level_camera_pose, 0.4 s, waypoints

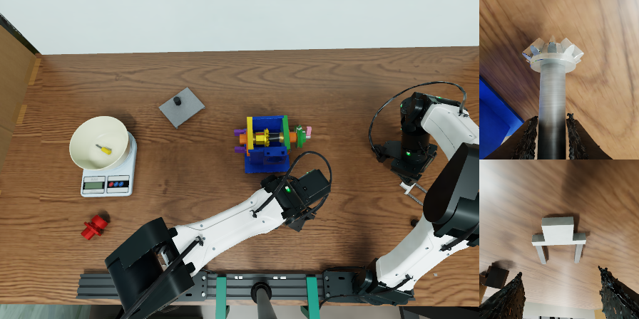R 442 740 214, 35 87 -35, 68 2 73, 48. L 52 715 141, -5 97 25, -51 19 -84, 16. Camera 799, -4 94 34, 100 4 0
R611685303535587465568502573048 L513679285495597525449519416016

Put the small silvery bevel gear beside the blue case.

L511676290468576556420509441000
